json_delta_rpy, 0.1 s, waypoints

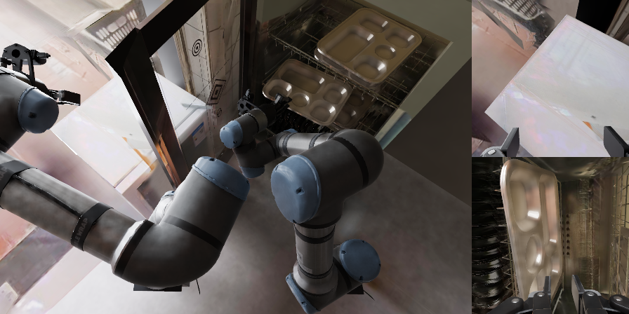R 548 -139 168, 68 -66 -31, 22 -22 95, 26. L 379 529 369, 49 -1 -87, -1 -100 0, 88. Camera -119 44 994, 47 0 -88, 1 -100 0

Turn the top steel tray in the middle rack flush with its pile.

{"right": {"position": {"x": 18.6, "y": 16.6, "z": -67.1}, "rotation": {"roll": -6.0, "pitch": -6.2, "yaw": 1.3}}}
